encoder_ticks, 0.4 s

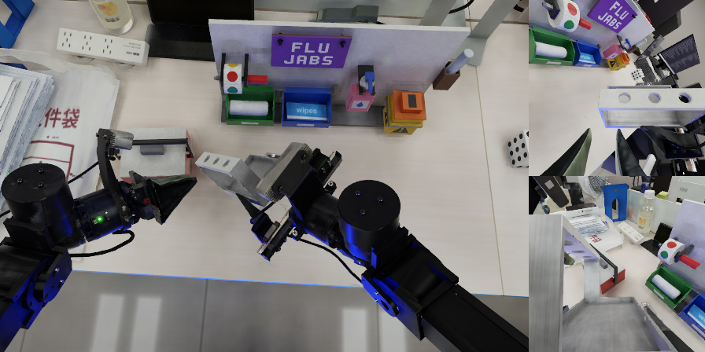R joints 40 87 55 13 -15 -8, 339 25 208, 52 78 -34, 83 -56 0, 70. L joints -10 71 42 4 44 -33, 330 128 206, 51 -79 -33, -35 -55 76, 23. Camera 162 13 759, 31 1 -95, 5 -100 1
2507,3037,2670,2198,1873,1957,70,1931,2859,2529,2090,2549,1673,23

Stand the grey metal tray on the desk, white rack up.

2507,3036,2668,2202,1871,1959,58,1931,2859,2529,2090,2550,1674,22
